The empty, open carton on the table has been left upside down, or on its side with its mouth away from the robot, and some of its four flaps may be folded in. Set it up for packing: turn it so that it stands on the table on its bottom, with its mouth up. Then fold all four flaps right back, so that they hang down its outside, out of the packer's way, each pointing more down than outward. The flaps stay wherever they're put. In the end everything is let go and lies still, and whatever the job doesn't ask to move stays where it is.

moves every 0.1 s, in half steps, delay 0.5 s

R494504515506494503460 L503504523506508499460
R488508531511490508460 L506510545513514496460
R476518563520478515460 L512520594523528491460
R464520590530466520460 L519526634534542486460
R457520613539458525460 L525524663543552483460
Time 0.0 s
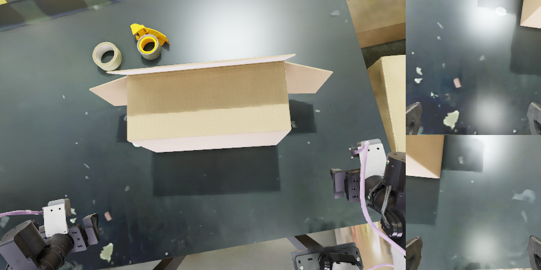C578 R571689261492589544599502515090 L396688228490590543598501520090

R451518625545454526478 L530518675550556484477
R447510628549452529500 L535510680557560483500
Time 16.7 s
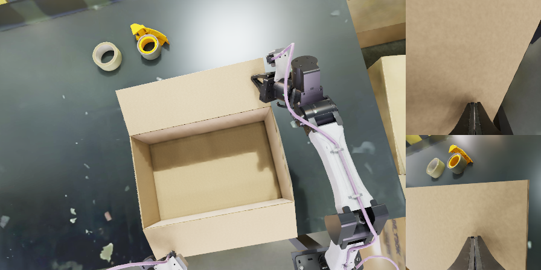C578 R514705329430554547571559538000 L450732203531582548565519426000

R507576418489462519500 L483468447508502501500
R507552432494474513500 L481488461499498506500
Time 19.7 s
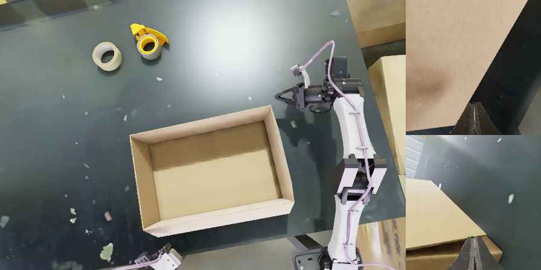C578 R534733322409541509540580545000 L448730204532576557566525430000

R511492495500504498540 L490476503504494499540
R523478491503508494540 L484462500501490496540
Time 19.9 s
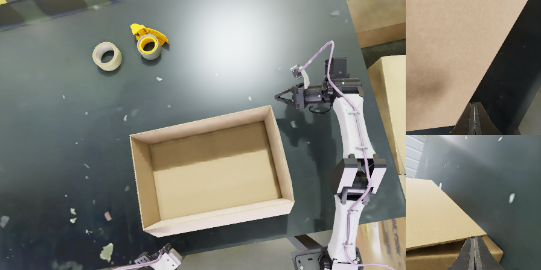C578 R534734322409541508540580545000 L448729204532576557566525430000

R549448480508516487540 L472428494497484494540
R572402477517524478540 L462408485493480491540
R595366482528530469540 L457398476487478488540
R605356487533534466525 L454406468481480487525
R586394489526530469508 L464438465477486491509
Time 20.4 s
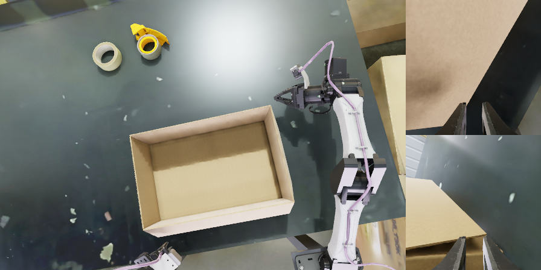C578 R534736320409541507540581543039 L447727204531575558567526431038

R566438490514524474500 L478462465479494493500
R543480498504516482500 L496494469482504498500
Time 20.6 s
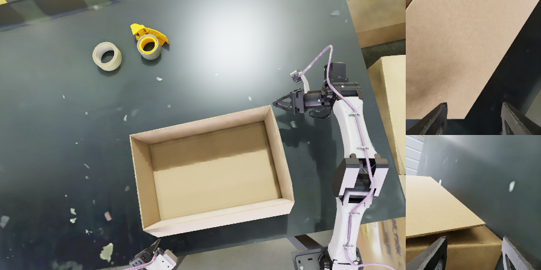C578 R536734316411544509543581540065 L444718205530574561572525435064

R526502501500512488500 L503506476486508500500
R518504498499510490500 L504510484492506501500
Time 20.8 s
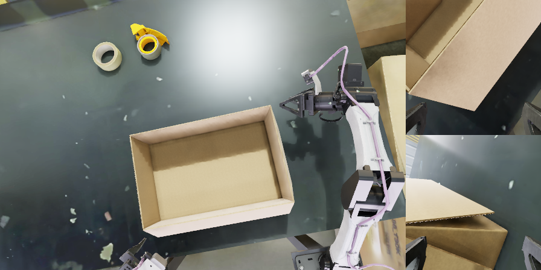C578 R544720315415548520552574544087 L440707205528572563579521442086

R514500498499508492500 L501508492496504501500
R514492500501508492500 L501504496
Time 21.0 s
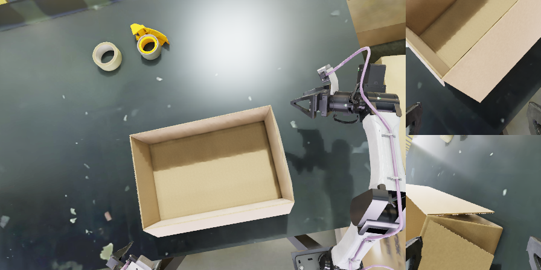C578 R550712314419551528558568545089 L437702203526574562583516446089

R514488502503506492500
R514486504505506493500
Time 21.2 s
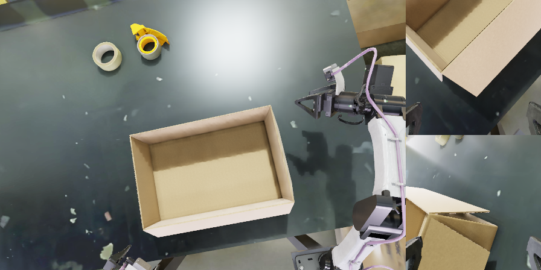C578 R551712314420552529560566545089 L437702201528576559582514444089

R514486504505506493500
R514486504505506493500
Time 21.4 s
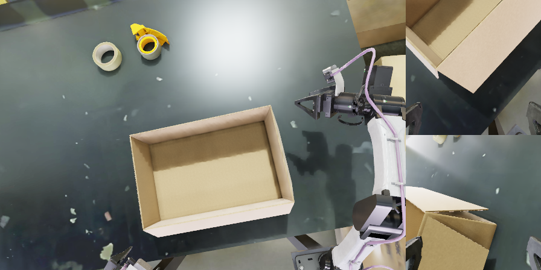C578 R551714313420553529561567543089 L437702201528577557581513443089

R514486504505506493500
R514486504505506493500
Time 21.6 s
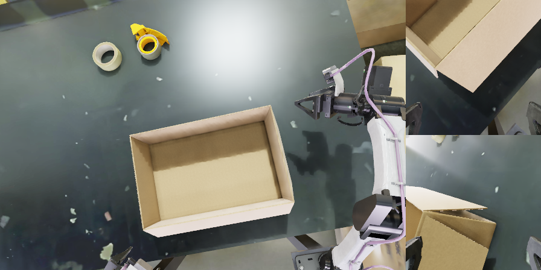C578 R551714313421554529561567543089 L437703201528577557581513443089

R514486504505506493500
R512486504505506493500
R512484504505506495500
R508484501504504497500
